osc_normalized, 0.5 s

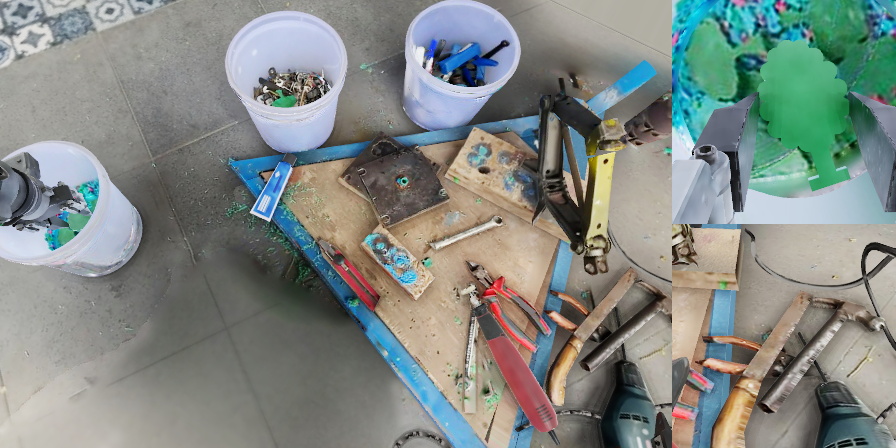R 433 -205 214, 82 15 -55, 18 -98 0, 101. L 223 692 58, 10 16 -98, 89 -46 1, 40. Camera 257 171 752, 27 19 -94, 55 -84 -1

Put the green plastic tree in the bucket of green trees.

[0.000, 0.000, 0.000, 0.000, 0.000, 0.000, -1.00, 0.001, 0.009, -0.162, -0.011, -0.001, -0.002, -0.05]
